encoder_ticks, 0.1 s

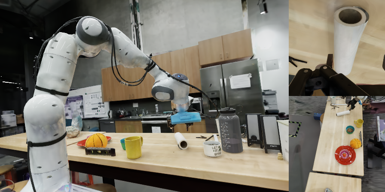R joints -30 17 -7 -121 57 142 -105, 541 -320 105, 51 22 -83, -39 92 0, 75. Camera -299 -553 291, 89 46 4, 46 -88 -11
1704,2242,1966,668,2698,3658,852,75

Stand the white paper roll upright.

1706,2327,1985,716,2751,3691,814,75
